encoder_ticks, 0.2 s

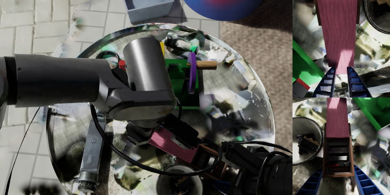R joints -52 -85 80 -132 126 -27 100, 287 -135 29, 26 53 -81, 90 -44 0, 58. L joints -99 38 -96 -90 -85 -66 -47, 371 39 49, 0 1 -100, -90 44 0, 22. Camera 126 34 797, 41 1 -91, 3 -100 0
1452,1081,2954,546,3485,1745,3184,58,919,2475,957,1019,1080,1292,1515,22

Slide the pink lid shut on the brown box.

1452,1081,2954,546,3485,1745,3184,45,931,2476,973,1019,1099,1307,1528,0
